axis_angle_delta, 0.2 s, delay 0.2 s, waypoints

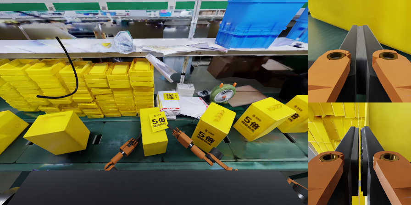R 492 -107 230, 75 66 1, 1 0 -100, 1. L 511 145 17, 79 -55 -25, -59 -80 -12, 0. Base. Camera 54 0 920, 71 1 -70, 0 -100 -1

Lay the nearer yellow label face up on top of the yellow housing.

right position: 0.0 0.2 -0.4; rotation: -0.38 0.46 -0.80 0.5; gripper: 0.0
left position: -0.1 -0.1 -0.1; rotation: -0.09 -0.64 0.77 0.1
base: 0.0 0.0 0.0
